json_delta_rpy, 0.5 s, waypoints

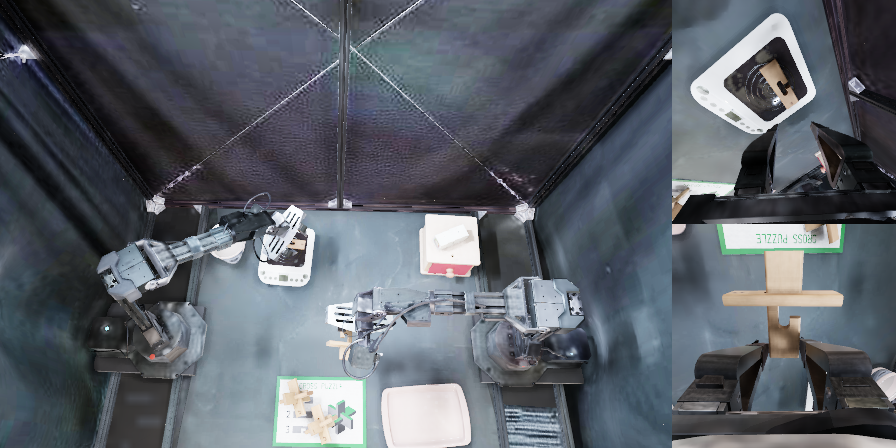R 13 -21 195, -4 26 -96, 4 96 26, 28. L 265 118 102, 19 -26 -95, 81 -50 30, 49. Camera -222 7 1257, 43 0 -90, 2 -100 1

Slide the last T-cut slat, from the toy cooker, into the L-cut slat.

{"right": {"position": {"x": 4.4, "y": 2.0, "z": 2.2}, "rotation": {"roll": 0.7, "pitch": -0.5, "yaw": -0.6}, "grip": 0.00}, "left": {"position": {"x": 19.3, "y": 3.7, "z": -14.0}, "rotation": {"roll": 6.6, "pitch": 7.3, "yaw": 13.2}, "grip": 0.77}}
